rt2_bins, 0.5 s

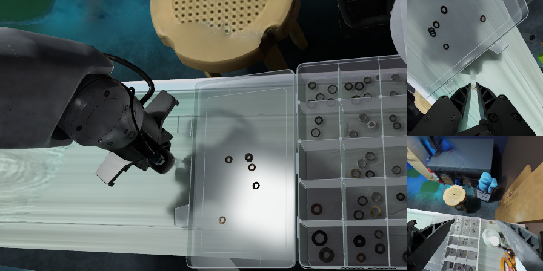R 454 -191 297, 54 11 -83, 15 -99 -4, 82. L 367 153 37, 0 -3 -100, -81 58 -2, 9. Camera 152 -187 866, 27 31 -91, 9 -95 -29

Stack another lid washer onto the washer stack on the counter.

0 128 128 128 128 128 128 2 129 136 122 133 128 127 240
